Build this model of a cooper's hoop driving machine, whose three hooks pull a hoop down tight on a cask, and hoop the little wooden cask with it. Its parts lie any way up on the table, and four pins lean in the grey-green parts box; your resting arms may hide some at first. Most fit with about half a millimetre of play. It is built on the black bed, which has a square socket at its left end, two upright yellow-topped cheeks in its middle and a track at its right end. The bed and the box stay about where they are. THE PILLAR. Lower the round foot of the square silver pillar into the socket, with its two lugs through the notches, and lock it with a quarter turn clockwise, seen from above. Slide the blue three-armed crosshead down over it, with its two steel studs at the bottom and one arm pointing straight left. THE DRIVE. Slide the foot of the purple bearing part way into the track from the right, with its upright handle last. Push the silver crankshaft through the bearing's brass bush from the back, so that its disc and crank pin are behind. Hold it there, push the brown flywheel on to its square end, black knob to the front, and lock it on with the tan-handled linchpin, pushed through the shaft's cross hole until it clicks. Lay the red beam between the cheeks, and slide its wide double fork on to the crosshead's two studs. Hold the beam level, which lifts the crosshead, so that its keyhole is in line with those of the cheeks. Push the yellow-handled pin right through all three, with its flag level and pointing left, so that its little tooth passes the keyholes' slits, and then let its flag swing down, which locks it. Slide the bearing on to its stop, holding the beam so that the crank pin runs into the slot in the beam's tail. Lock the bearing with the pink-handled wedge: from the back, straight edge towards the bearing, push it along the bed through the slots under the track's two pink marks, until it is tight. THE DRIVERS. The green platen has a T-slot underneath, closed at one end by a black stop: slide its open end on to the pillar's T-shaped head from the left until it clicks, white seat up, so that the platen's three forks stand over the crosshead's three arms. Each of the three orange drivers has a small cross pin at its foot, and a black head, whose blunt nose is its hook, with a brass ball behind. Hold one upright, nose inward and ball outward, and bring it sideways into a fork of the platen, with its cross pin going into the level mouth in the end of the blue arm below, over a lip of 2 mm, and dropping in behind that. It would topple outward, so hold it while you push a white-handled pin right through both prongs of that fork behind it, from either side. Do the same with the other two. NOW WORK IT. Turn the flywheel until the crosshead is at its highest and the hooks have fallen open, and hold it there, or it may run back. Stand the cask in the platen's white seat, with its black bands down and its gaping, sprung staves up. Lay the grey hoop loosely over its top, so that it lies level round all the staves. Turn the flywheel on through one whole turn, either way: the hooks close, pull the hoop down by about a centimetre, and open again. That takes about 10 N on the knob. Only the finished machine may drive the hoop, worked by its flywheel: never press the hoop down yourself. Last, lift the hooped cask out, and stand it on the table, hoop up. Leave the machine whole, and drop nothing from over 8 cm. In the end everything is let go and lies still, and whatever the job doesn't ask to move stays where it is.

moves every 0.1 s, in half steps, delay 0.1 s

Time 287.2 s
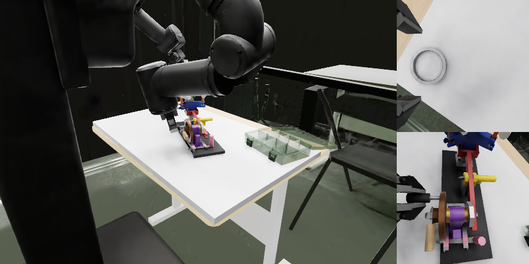C523 R477584456514589543528538412017e517511371 L474591568501600500406501534098e422480541

L491550494
L494528499498500501460
L494512499498500501460
L497502502500500500460
L499502498501500502460
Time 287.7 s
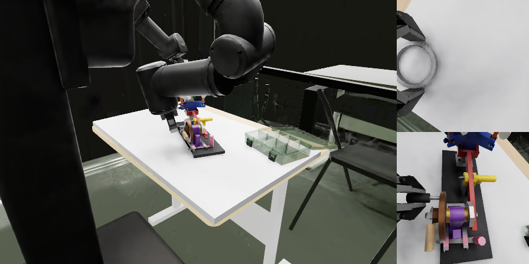C523 R477584456514589543528538412017e517511371 L473601567500600498406501534079e431488534

L500504497501500502460
L501506494500500500460
L500508493499500498460
L501508492499500498460
L501494492
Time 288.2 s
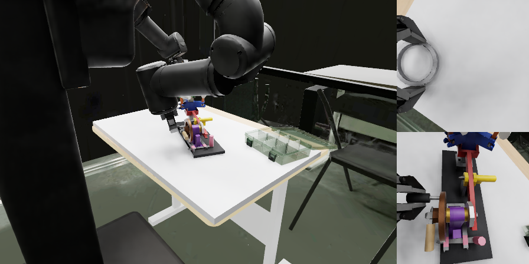C523 R477584456514589543528538412017e517511371 L472600568500600499406500534073e430487535

L501482492
L503464490497500500460
L502450496500500500460
L508434494500502497463
L511426485498506497474
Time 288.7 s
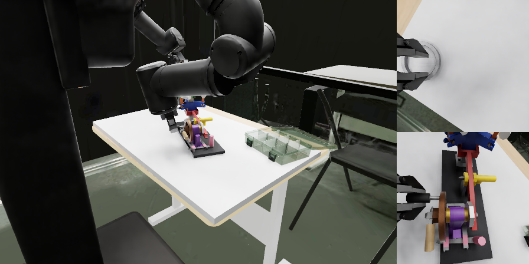C523 R477584456514589543528538412017e517511371 L471594567498600499406499534026e424482540

L513410476498508497490
L515398472500508497500
L518392463499510496500
L519392455499510496500
L520394449500510497500
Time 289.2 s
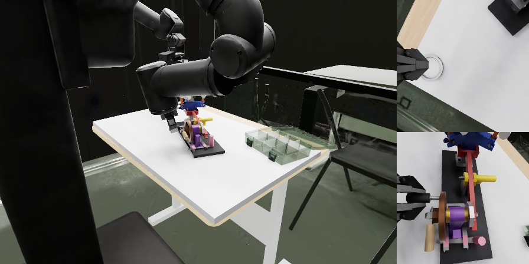C523 R477584456514589543528538412017e517511371 L473570559498600499409499541000e409469547

L521398446500510497500
L522402441499510496500
L521404436499510496500
L521408429500512497500
L523412425500512497500
